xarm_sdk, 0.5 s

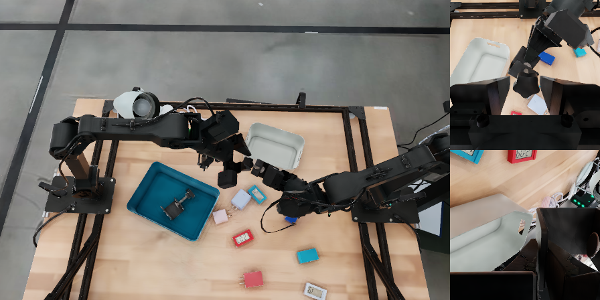R 27 -118 175, 60 55 -58, 1 73 69, 4. L 37 -39 247, -2 -71 -70, -100 2 0, 40. Camera -302 10 1039, 42 2 -91, 3 -100 0
right.set_servo_cartesian([27.1, -118.5, 174.8, 130.3, 25.4, 152.6])
right.set_gripper_position(46)
left.set_servo_cartesian([36.5, -39.4, 247.3, 179.9, -45.5, -91.1])
left.set_gripper_position(422)

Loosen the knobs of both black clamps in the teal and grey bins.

right.set_servo_cartesian([45.4, -126.0, 174.4, 132.4, 22.7, 152.3])
right.set_gripper_position(0)
left.set_servo_cartesian([38.1, 2.6, 285.9, 178.5, -45.5, -89.1])
left.set_gripper_position(637)
